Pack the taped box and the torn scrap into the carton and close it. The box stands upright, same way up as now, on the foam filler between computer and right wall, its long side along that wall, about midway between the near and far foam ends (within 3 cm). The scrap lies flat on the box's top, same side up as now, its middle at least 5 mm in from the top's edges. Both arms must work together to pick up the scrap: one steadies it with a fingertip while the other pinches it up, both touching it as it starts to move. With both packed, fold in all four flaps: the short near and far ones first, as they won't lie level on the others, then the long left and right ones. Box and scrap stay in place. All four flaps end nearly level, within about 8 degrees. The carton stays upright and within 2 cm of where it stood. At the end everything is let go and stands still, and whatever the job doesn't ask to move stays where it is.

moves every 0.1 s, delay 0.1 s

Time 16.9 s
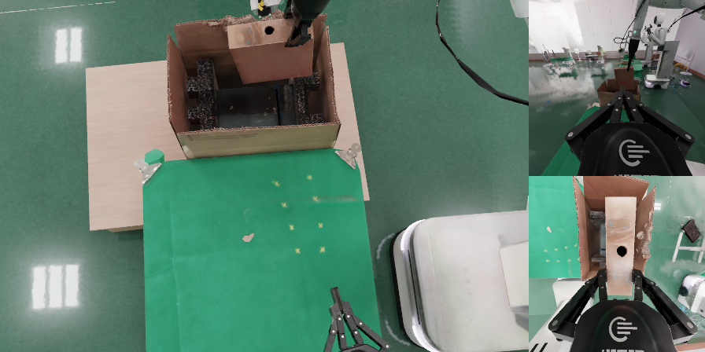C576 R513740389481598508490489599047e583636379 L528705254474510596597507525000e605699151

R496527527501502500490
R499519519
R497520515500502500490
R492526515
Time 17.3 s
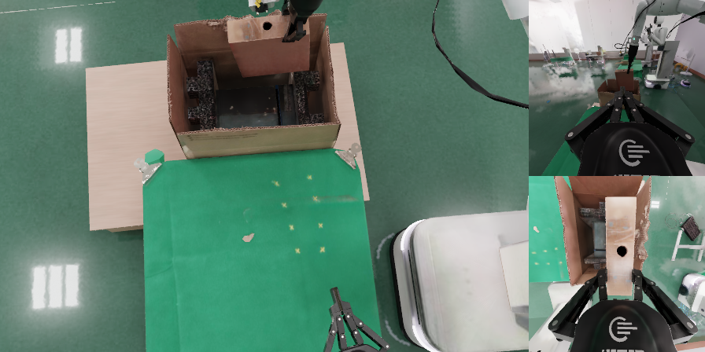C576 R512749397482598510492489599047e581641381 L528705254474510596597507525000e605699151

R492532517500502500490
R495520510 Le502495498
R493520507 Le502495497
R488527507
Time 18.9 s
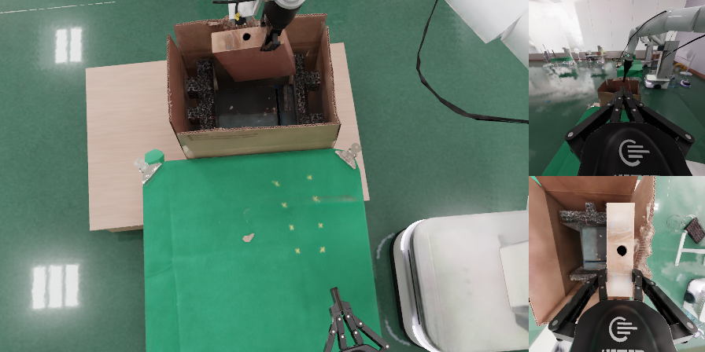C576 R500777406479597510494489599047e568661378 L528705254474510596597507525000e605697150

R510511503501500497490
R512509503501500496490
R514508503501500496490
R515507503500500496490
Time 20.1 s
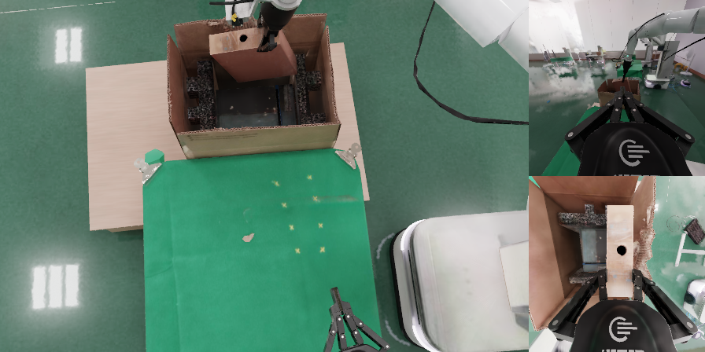C576 R498778406479597510493489599046e566664377 L528705254474510596597507525000e605697150

R515506504501500496490
R515506504500500496490
R514506503500500497490
R514507503501501497490
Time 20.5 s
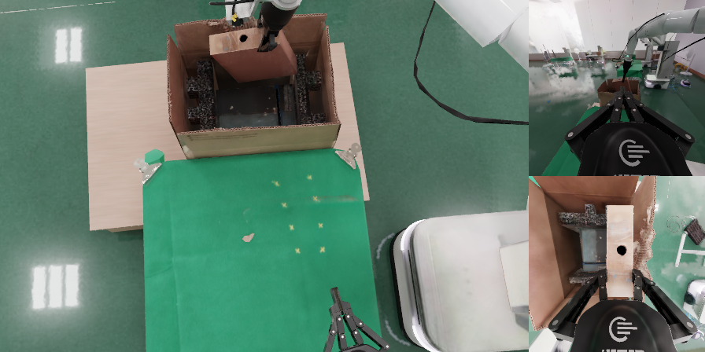C576 R498778406479597509493489599046e567664378 L528705254474510596597507525000e605697150

R514506503501501496490
R514506503500500496490
R514506503500500497490
R514506503501500497490
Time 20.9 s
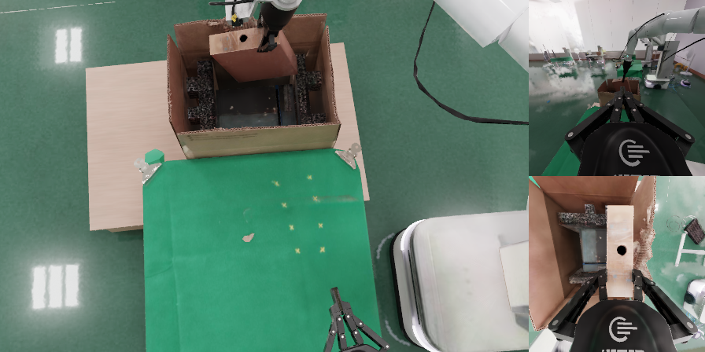C576 R498778406479597510494489599047e566664377 L528705254474510596597507525000e605697150

R514506503501500497490
R514506503500500497490
R514506504500500496490
R514506504500501496490
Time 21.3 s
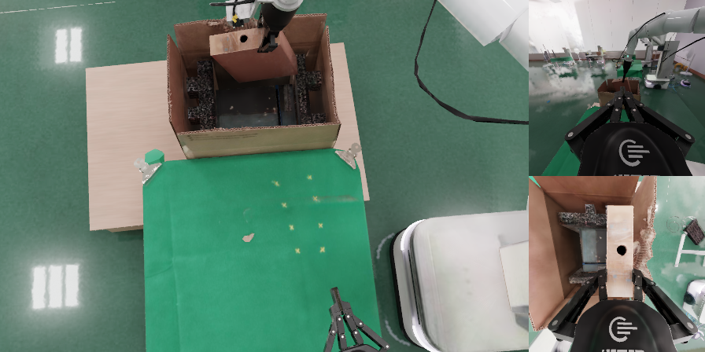C576 R498778406479597510493489599047e567663378 L528705254474510596597507525000e605697150

R514506503501500497490
R514506503501500497490
R514506503500500497490
R513506504500500497490
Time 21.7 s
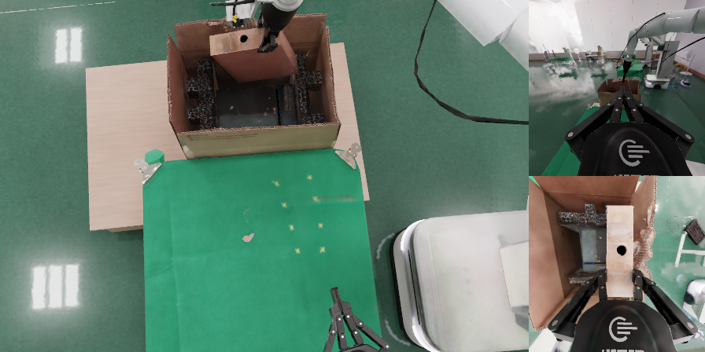C576 R498778406479597510493488599048e567663378 L528705254474510596597507525000e605697150

R513506504500501496490
R514506503501501496490
R514506502501500497490e501500501
R514506503500499497490
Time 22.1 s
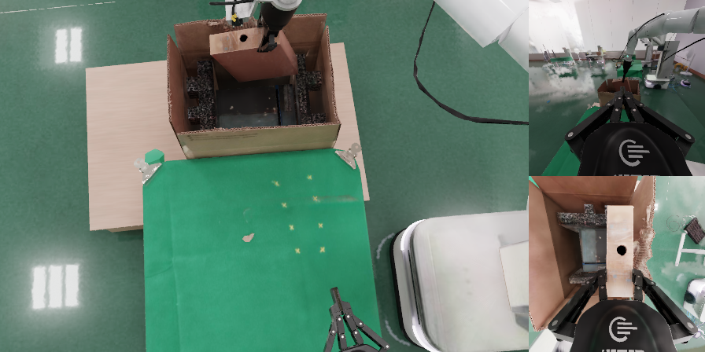C576 R498778406479597510494488599048e566664377 L528705254474510596597507525000e605697150

R514506504500500497490
R513506503501501497490
R513506503501501497490
R513506503500500496490
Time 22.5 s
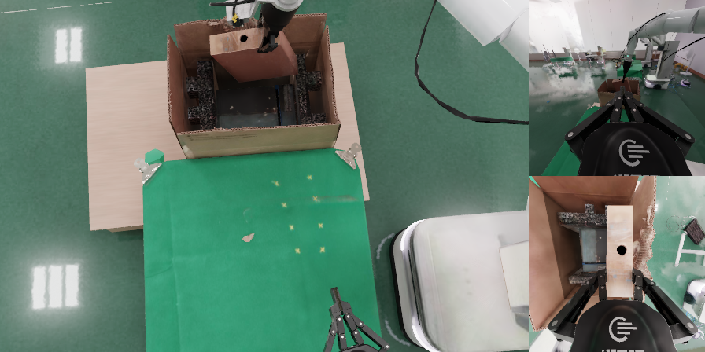C576 R498778406479597510494488599048e567663378 L528705254474510596597507525000e605697150

R514506503500500496490
R514506503500500497490
R514506503501500497490
R513506503501500497490
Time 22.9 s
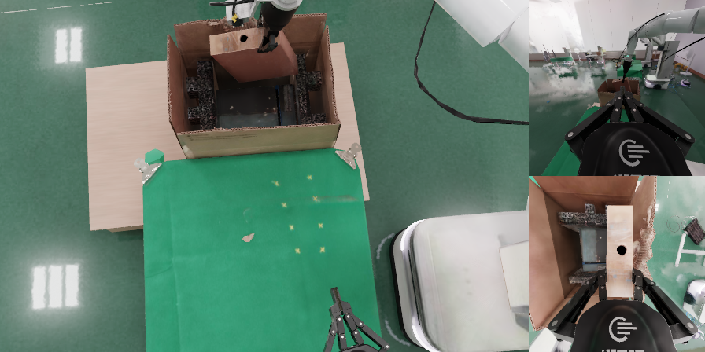C576 R498778406479597510493489599048e567664378 L528705254474510596597507525000e605697150

R513506503500500497490
R513506503500500497490
R514506503500501497490
R513506503501501497490
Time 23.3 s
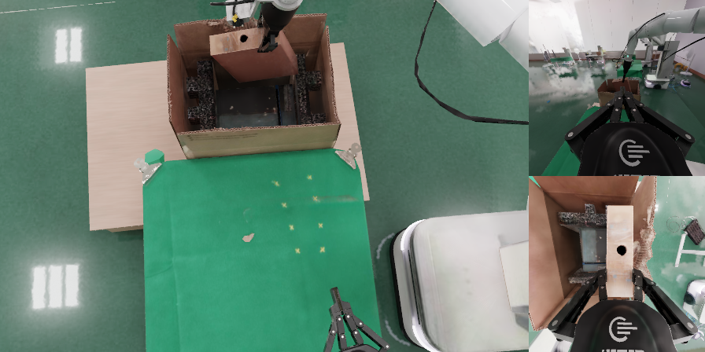C576 R498778406479597510493489599048e567663378 L528705254474510596597507525000e605697150

R513506503501500496490
R513506503500500496490
R514506503500500497490
R514506503500500497490
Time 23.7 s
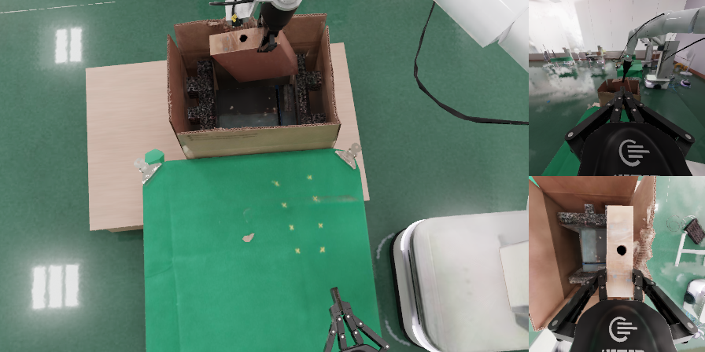C576 R498778406479597510493489599048e566664377 L528705254474510596597507525000e605697150

R514506503500500497490
R514506503501500497490
R513506503501500497490
R513506503500500496490
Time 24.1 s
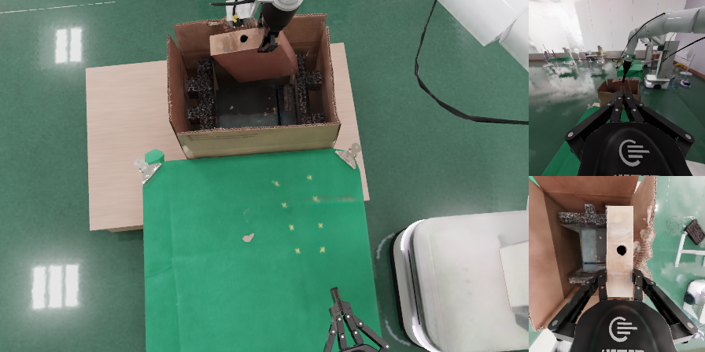C576 R498778406479597510493488599048e567663378 L528705254474510596597507525000e605697150

R513506503500501496490
R514506503501501497490
R514506503501500497490
R514505503500500497490
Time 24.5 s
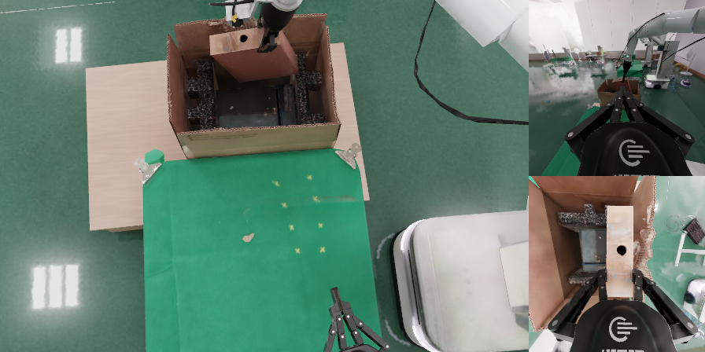C576 R498778406479597510494488599048e567663378 L528705254474510596597507525000e605697150

R514505503500500497490
R514506503500500497490
R513506503500500496490
R513506503500500496490
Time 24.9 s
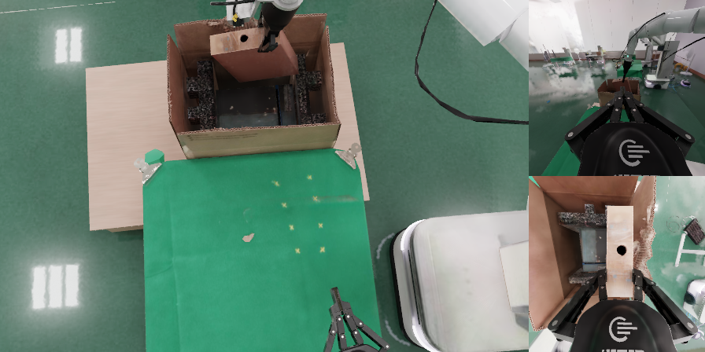C576 R499778406479597510493489599048e567663378 L528705254474510596597507525000e605697150

R513506502501500497490
R513506502501500497490
R513505503500500497490
R513505503500501497490
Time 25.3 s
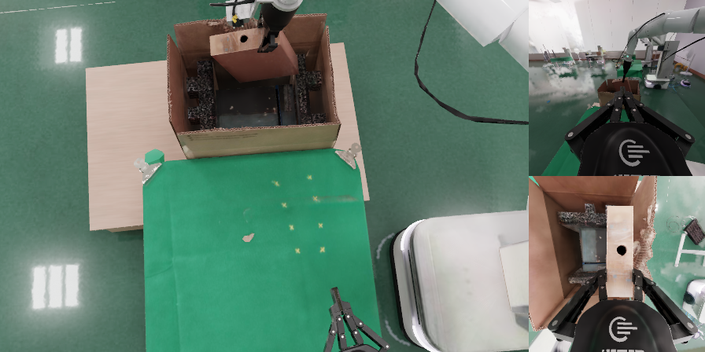C576 R498778406479597510493489599048e567663378 L528705254474510596597507525000e605697150

R513506503500501497490
R513506503501500497490
R513506502501500497490
R513505503500500497490
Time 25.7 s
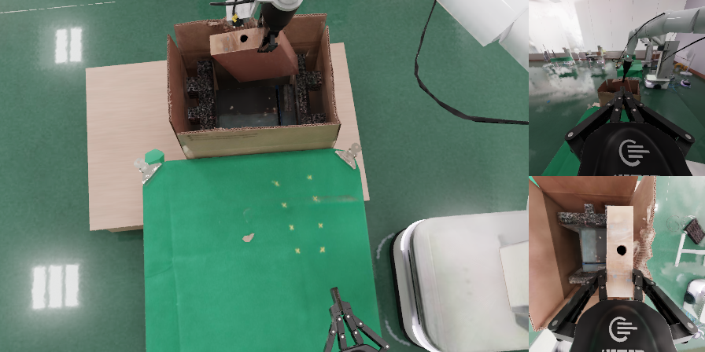C576 R498778406479597510494488599048e567663378 L528705254474510596597507525000e605697150

R513505504500500497490
R513506503500501497490
R513506503500500496490
R513506503500500496490
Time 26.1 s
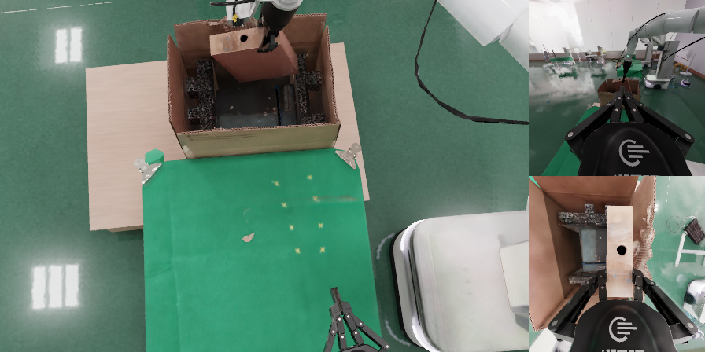C576 R498778406479597510493489599048e567663378 L528705254474510596597507525000e605697150

R514506502501500497490e502501502
R514506502501500497490e503500503
R513505503500500497490
R513505503500501497490
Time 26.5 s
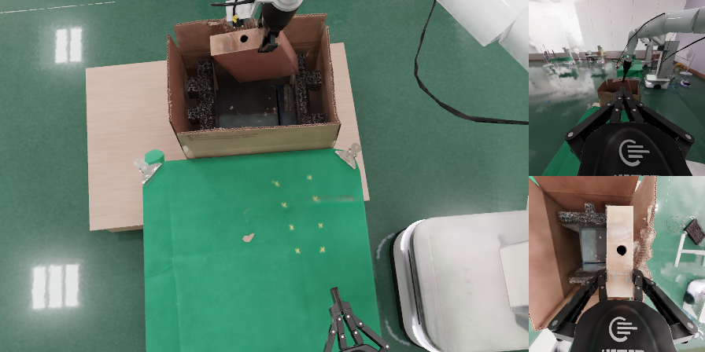C576 R499778406479597510493488599048e567663378 L528705254474510596597507525000e605697150

R513506503500500497490
R513506502501500497490
R513506503501501497490
R513505503500500497490
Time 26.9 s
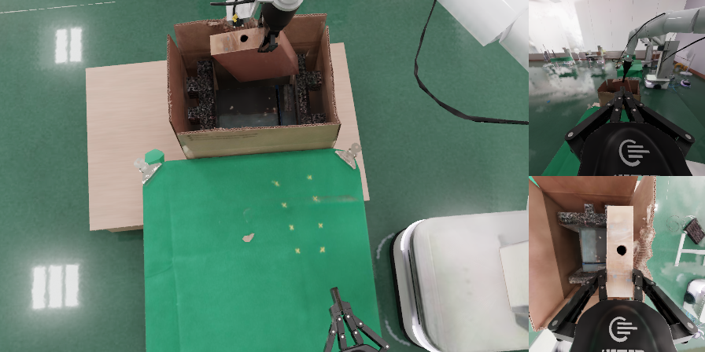C576 R499778406479597510494488599048e567663378 L528705254474510596597507525000e605697150

R513505503500500497490
R513506503500500497490
R513506503500500497490
R513506503500501497490
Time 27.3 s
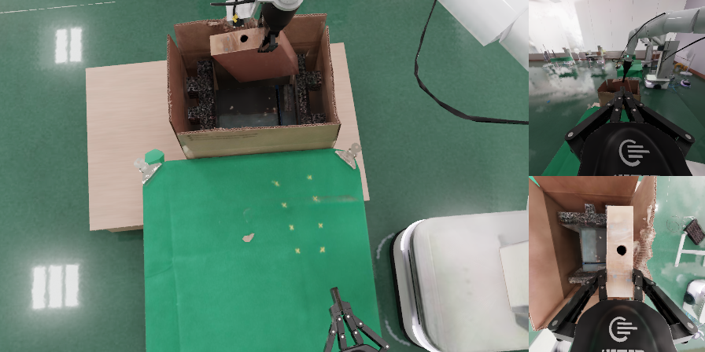C576 R499778406479597510493489599048e567663378 L528705254474510596597507525000e605697150

R513506503500501496490
R513506503501500496490
R513506502501500497490
R513505502500500497490
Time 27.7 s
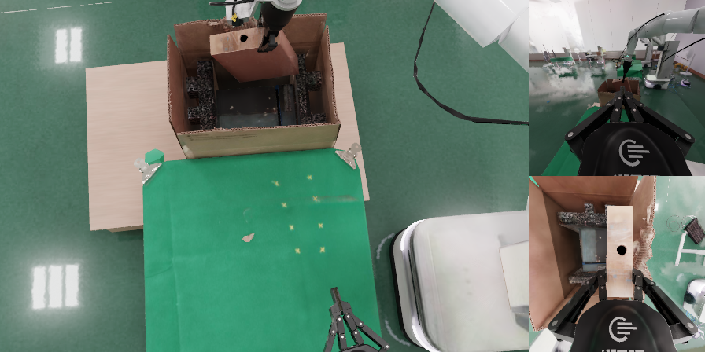C576 R498779406479597510493488599048e566664377 L528705254474510596597507525000e605697150

R513505503500500497490
R513506503500500497490
R513506503501500497490
R513506503501501497490
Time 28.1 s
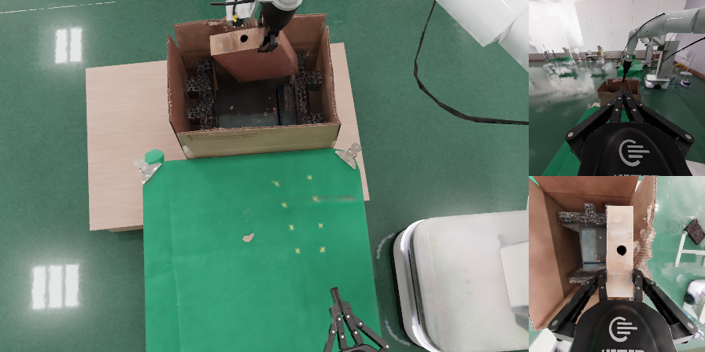C576 R499778406479597510493489599048e567664378 L528705254474510596597507525000e605697150

R513505503500500497490
R513505503500500497490
R513506503500501497490
R513506503500501497490
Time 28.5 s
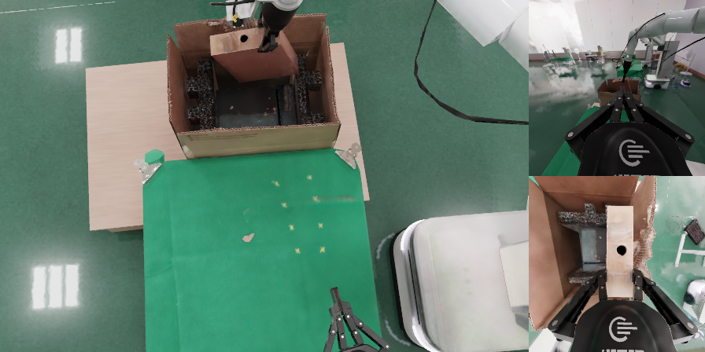C576 R499778406479597510493489599048e567663378 L528705254474510596597507525000e605697150

R513506503500500497490
R506498503500500500490
R498491502500500503490
R500492503500499505490
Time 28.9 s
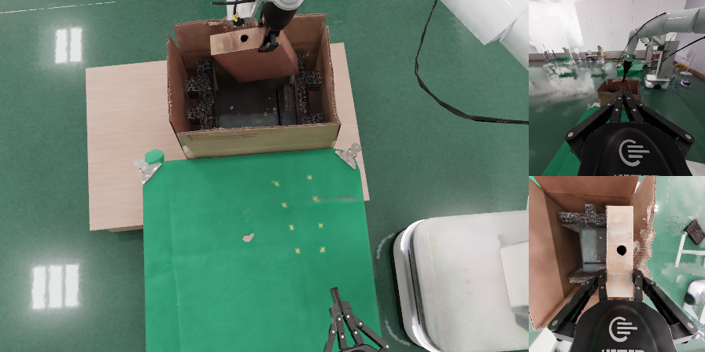C576 R499778406478597509493489599048e569663380 L528705254474510596597507525000e605697150

R502495504500499507490
R502496505500500509490
R502497505500499510490
R502497505500499509490
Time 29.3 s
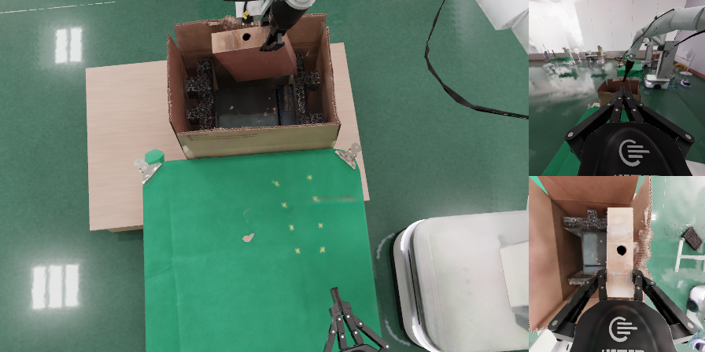C576 R500777406469595509493489599048e580660387 L528705254474510596597507525000e605697150

R503498506500499509490
R502498505500499505490
R501499505
R500500503
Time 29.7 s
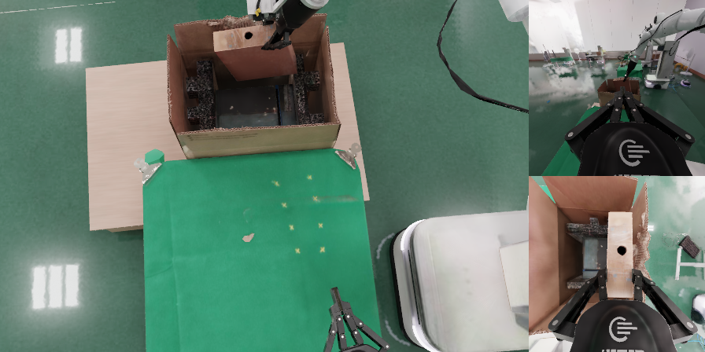C576 R501776407460591507492489599046e591661393 L528705254474510596597507525000e605697150

R501500503
R501500503
R501500502
R501500502
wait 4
R499491500
R498481499
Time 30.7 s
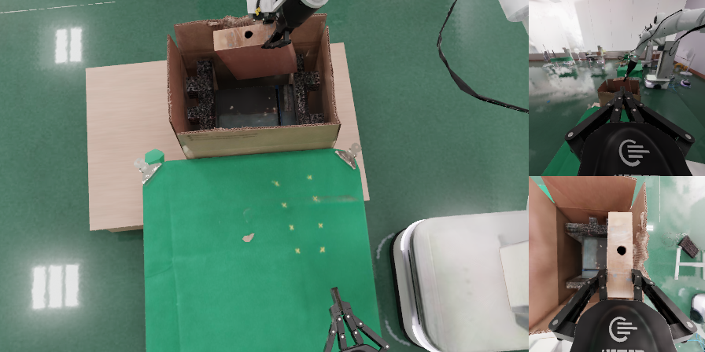C576 R501776407460591508492488599045e590661393 L528705254474510596597507525000e605697150

R483486499
R469495497
R478510495
R492520495
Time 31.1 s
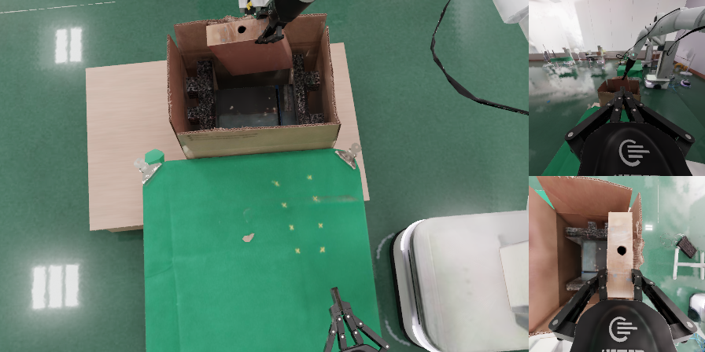C576 R496773408460591508493488599045e586660391 L528705254474510596597507525000e605697150

R500525499
R498524499
R502516498
R509510499
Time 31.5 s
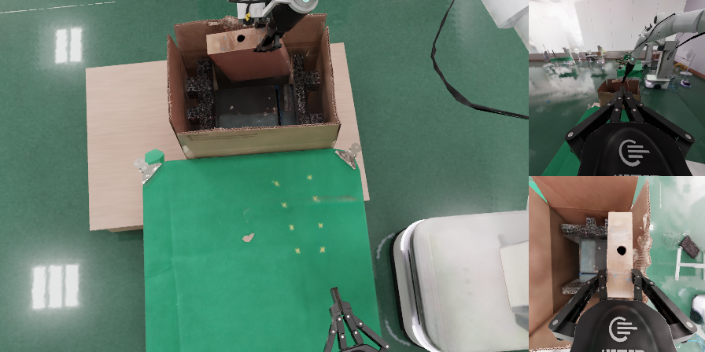C576 R496782408461592508492488599046e584664390 L528705254474510596597507525000e605697150

R513508500
R514508501500501502490
R517510501
R519511501
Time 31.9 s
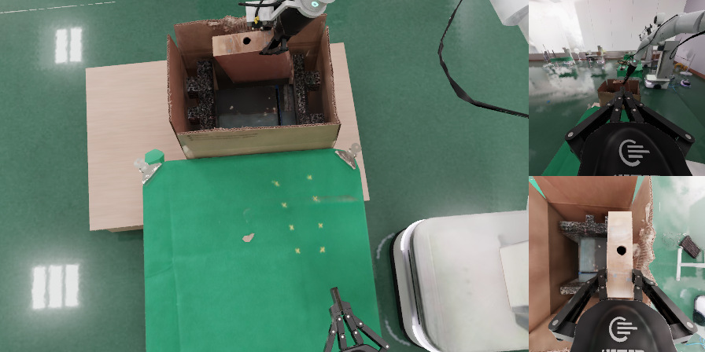C576 R500785408459591508493488599047e589665393 L528705254474510596597507525000e605697150

R519511502
R520511502e517509507
R509515501e504510502
R499518500
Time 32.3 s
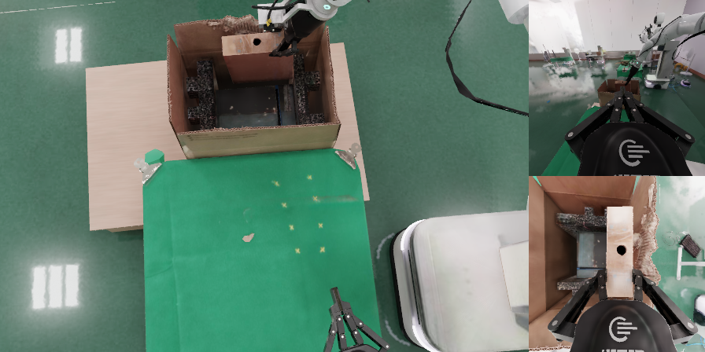C576 R506789409458590509493487599048e594667395 L528705254474510596597507525000e605697150

R494517498
R495509497
R494506497
R493506498
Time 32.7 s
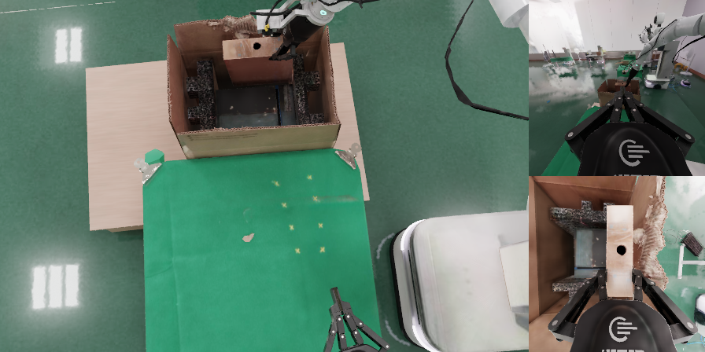C576 R505795409460591509493487599047e590669393 L528705254474510596597507525000e605697150

R492505498
R491504497
R490504497
R490504497
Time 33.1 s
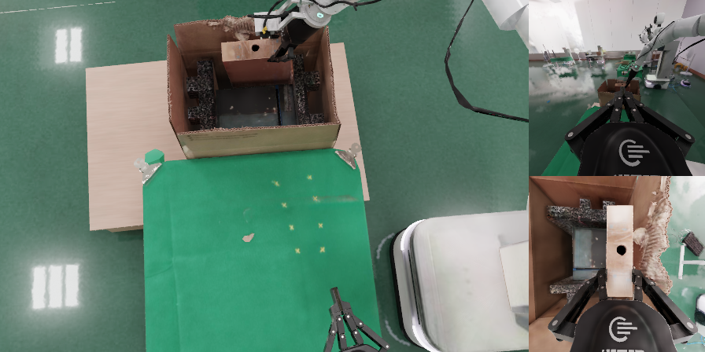C576 R504798409460591509493487599047e588671393 L528705254474510596597507525000e605697150

R492503498
R493501498
R494499498
R494497497
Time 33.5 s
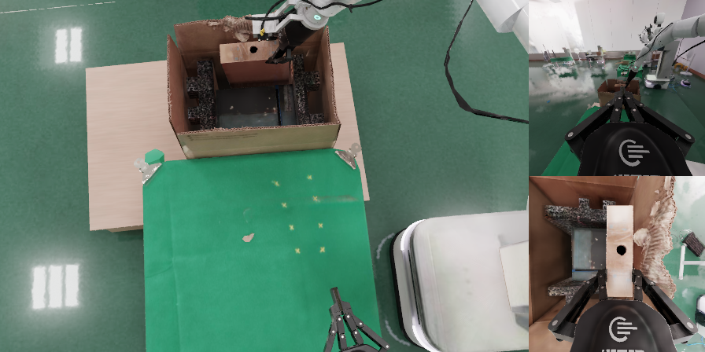C576 R503800409460591509493487599047e586672392 L528705254474510596597507525000e605697150

R495497497
R495497497
R497499498
R498499499
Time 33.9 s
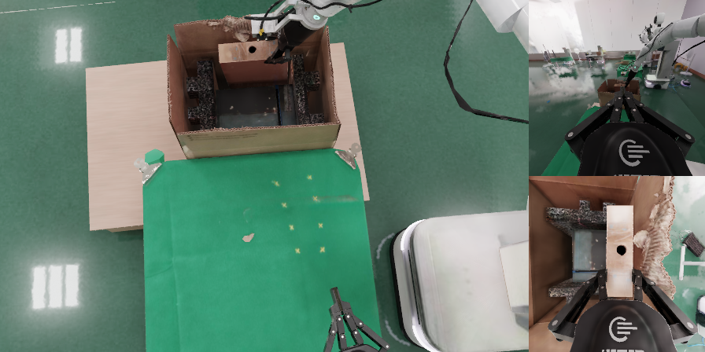C576 R502799409460591509493488599047e586672392 L528705254474510596597507525000e605697150

R498499499
R499500499
hold
hold
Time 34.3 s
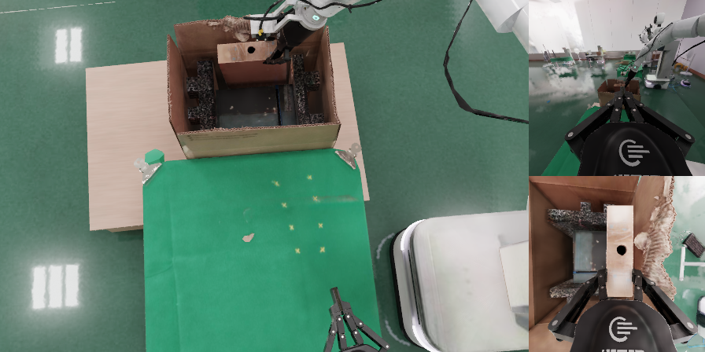C576 R502799408459591508493488599047e585673391 L528705254474510596597507525000e605697150

hold
R500514502
R499528503501500501490
R501535503
R502536502502499500490
R501535503504500500490
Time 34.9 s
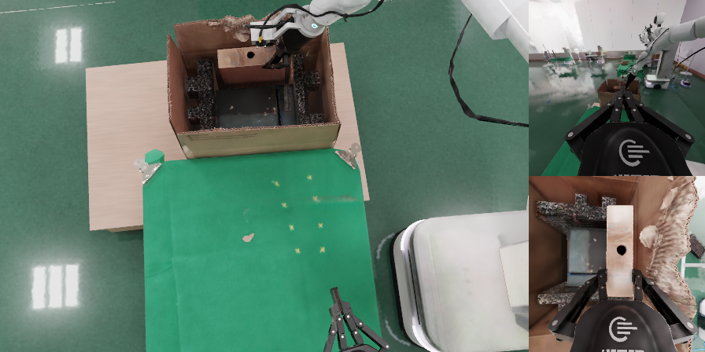C576 R501809409458590509493487599047e582679390 L528705254474510596597507525000e605697150

R502536504505500499490
R502534506506499499490
R503534507506500499490
R503531507506499499490
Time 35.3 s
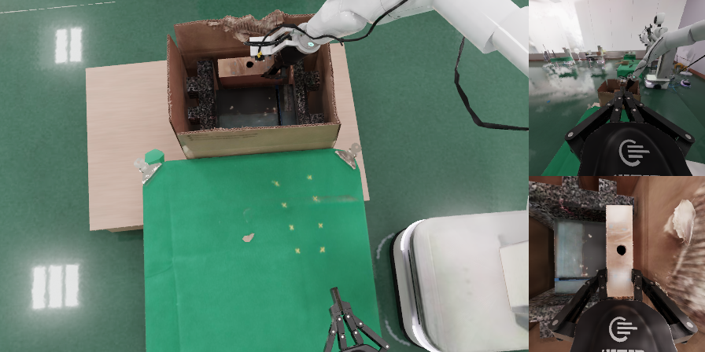C576 R500823410458590515494481598046e577688385 L528705254474510596597507525000e605697150

R504528507505499500490
R505517507503500500490
R506515507503500499490
R504516507503500499490
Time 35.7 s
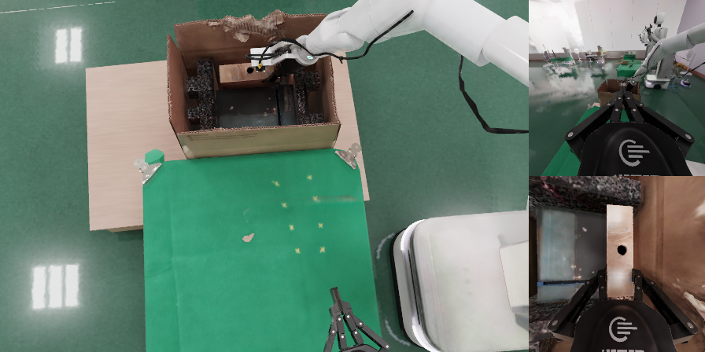C576 R500832410457589519493476597048e574696380 L528705254474510596597507525000e605697150

R504516506
R505514506502500499490
R506512506502501499490
R505510505
